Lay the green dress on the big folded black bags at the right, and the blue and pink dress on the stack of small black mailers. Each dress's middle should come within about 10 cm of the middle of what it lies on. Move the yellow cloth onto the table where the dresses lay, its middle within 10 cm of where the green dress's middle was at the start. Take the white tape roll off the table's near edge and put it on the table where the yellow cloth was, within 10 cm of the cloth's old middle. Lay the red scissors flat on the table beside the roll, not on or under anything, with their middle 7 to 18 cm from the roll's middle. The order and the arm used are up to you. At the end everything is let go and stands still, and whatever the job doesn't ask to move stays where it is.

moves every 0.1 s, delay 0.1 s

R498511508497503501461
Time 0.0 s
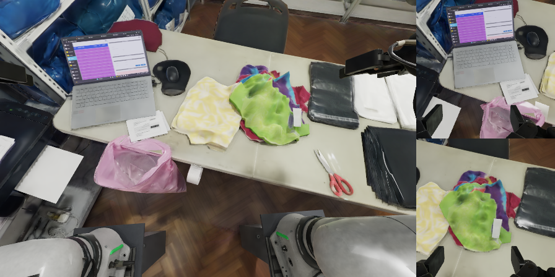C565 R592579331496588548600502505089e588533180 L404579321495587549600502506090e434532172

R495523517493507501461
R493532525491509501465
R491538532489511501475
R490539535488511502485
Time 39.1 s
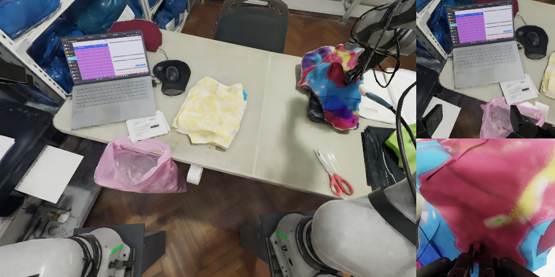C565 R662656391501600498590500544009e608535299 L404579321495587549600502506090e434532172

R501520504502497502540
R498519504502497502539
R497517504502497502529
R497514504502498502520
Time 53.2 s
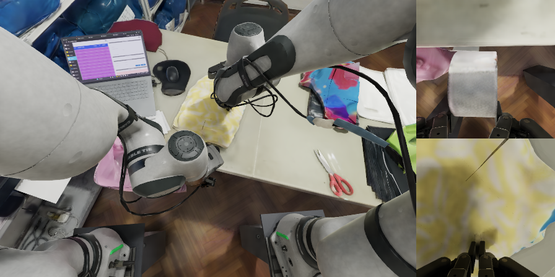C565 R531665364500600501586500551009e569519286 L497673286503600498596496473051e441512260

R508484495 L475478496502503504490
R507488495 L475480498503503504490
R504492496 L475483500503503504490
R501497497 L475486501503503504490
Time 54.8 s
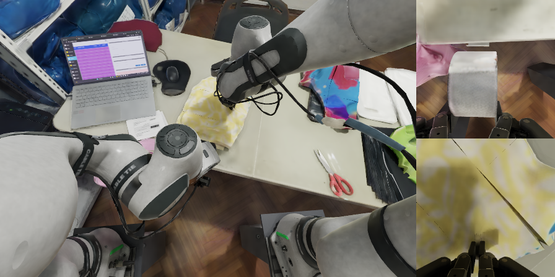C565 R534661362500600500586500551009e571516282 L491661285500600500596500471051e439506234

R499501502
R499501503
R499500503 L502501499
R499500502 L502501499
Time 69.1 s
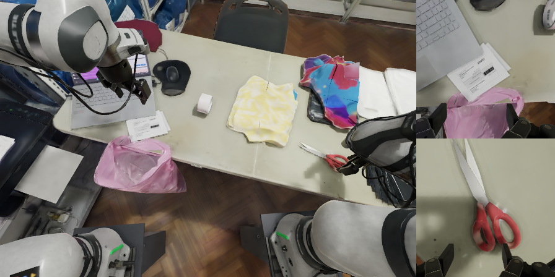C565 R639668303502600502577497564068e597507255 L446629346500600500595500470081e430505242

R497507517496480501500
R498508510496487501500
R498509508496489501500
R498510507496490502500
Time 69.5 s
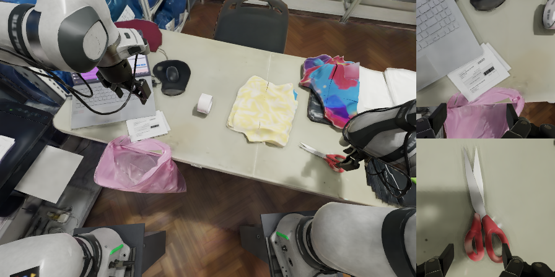C565 R638668308502600503564497577068e596507257 L446629346500600500595500470081e430505242

R497510509496489502500
R497510509496489502500
R497510510497489501500
R497509508497491501500
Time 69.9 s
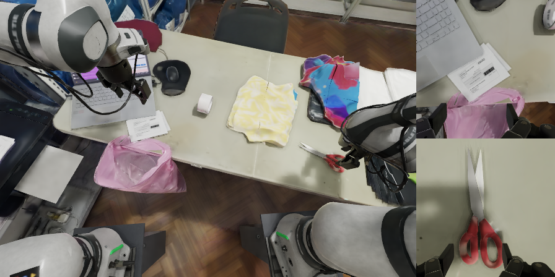C565 R638668310502600502555497583068e597508260 L446629346500600500595500470081e430505242

R497509505497494501500
R497508503497497501500
R498507502497498501500
R498506501497499501500
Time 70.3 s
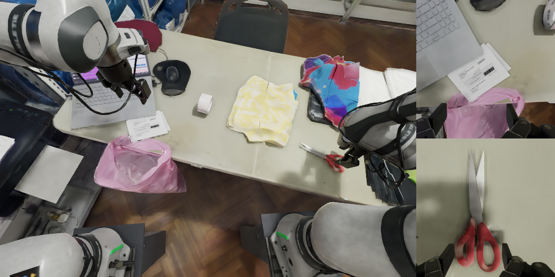C565 R638669312502600502551497586068e597508262 L446629346500600500595500470081e430505242

R498506501497499501500
R497506501497499502500
R498505500
R499503500
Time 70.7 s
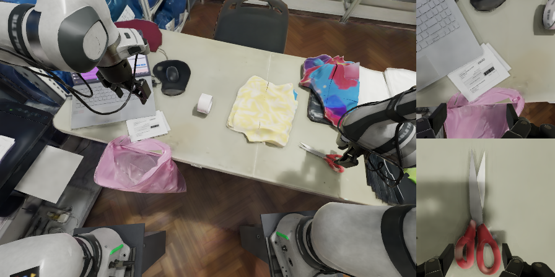C565 R638670312501600500550499587068e597509264 L446629346500600500595500470081e430505242

hold
hold
R500498499
R500498499
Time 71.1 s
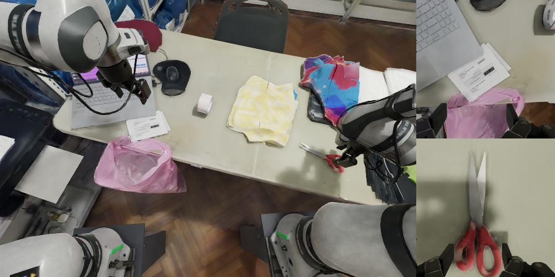C565 R638671312500600499550501587068e598509265 L446629346500600500595500470081e430505242

R500498499
R500498499
R500498499
R500498499
R500498499
R500498499
R499498500
R499498500
R499498500
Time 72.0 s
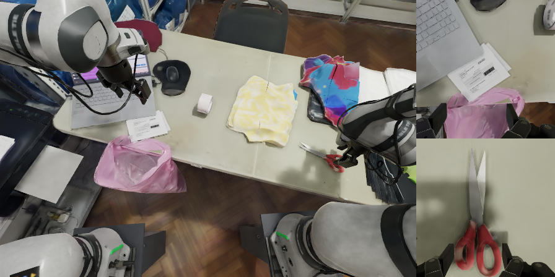C565 R638671312500600499550501587068e598509265 L446629346500600500596500470081e430505242

hold
hold
hold
hold
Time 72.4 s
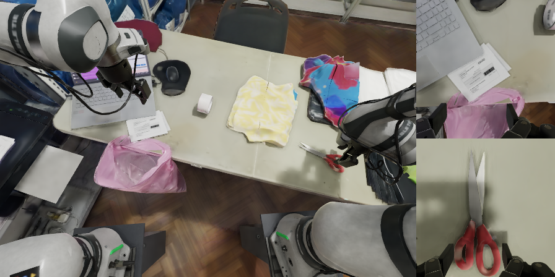C565 R638670312500600499550501587068e598509264 L446629346500600500596500470081e430505242

hold
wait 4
R498507501501500499500
R496513502
R496517503501501499500
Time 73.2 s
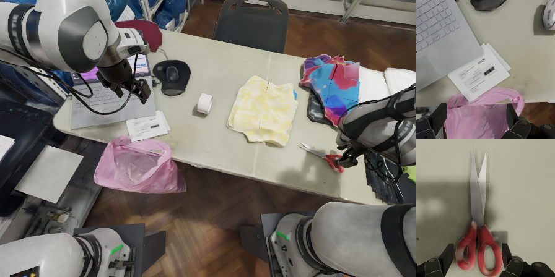C565 R637671312499600499550501587068e598509265 L446629346500600500596500470081e430505242

R498519504
R501520503
R503519503
R504519503
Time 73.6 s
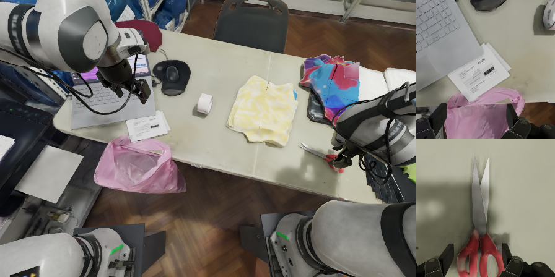C565 R634673312499600500550501586068e598510267 L446629346500600500596500470081e430505242

R505518503
R506518504
R507516504
R507514505
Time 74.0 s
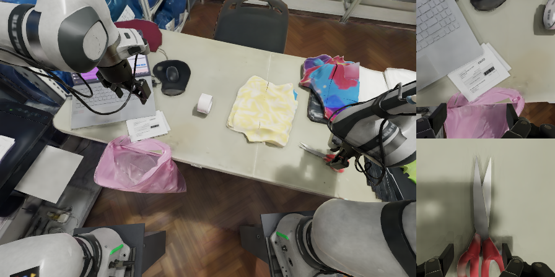C565 R634676312499600500551501586068e599511270 L446629346500600500596500470081e430505242

R507511505
R507510505
R507509505
R507508505
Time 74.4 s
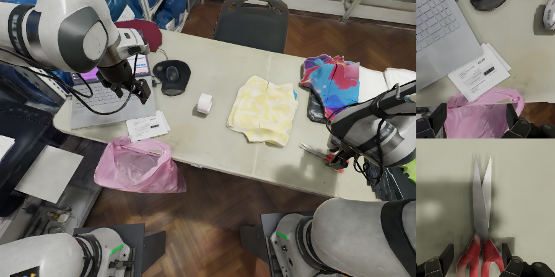C565 R634677312499600500551501586068e600512272 L446629346500600500596500470081e430505242

R506508504
R504506503
R502504501
hold
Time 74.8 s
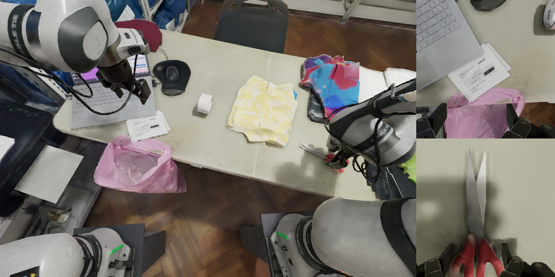C565 R635679313500600500551500586068e601513274 L446629346500600500596500470081e430505242

hold
R499498500
R499497500
R499497500
R499497500
R499497500
R499497500
R499497500
R499498500
R499498500
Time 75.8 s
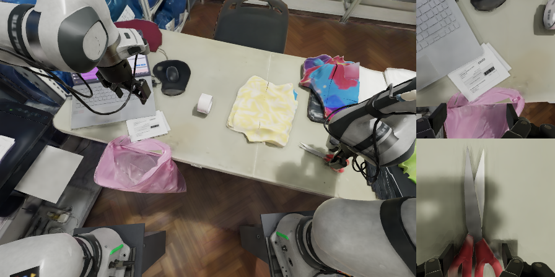C565 R636680313501600500551500586068e601514275 L446629346500600500596500470081e430505242

R498499499
R498499498
R498500498500501500460
R498500498500501500460
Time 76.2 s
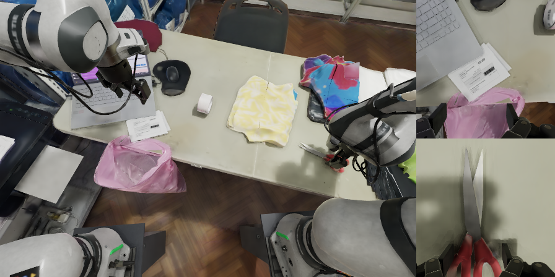C565 R636679314501600500551499586066e601514275 L446629346500600500596500470081e430505242

R498500499500501500460
R499500499500501500460
R499501500500501500460
R500501500500501500460
